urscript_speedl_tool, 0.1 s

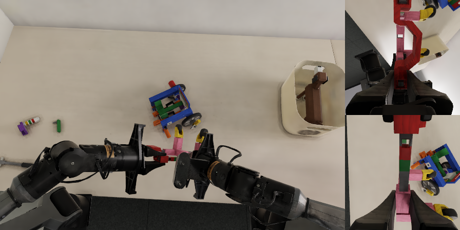R 51 675 138, -38 84 39, 15 -36 92, 17. L -31 617 129, 78 61 12, 14 -37 92, 17. Camera 878, 0 93 37, 100 0 0

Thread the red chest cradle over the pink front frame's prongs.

speedl(in_tool([0.000, 0.000, 0.000, 0.00, 0.00, 0.00]), a=5) # right
rq_move(255) # right
speedl(in_tool([0.005, -0.001, 0.039, 0.00, 0.00, 0.00]), a=5) # left
rq_move(255) # left
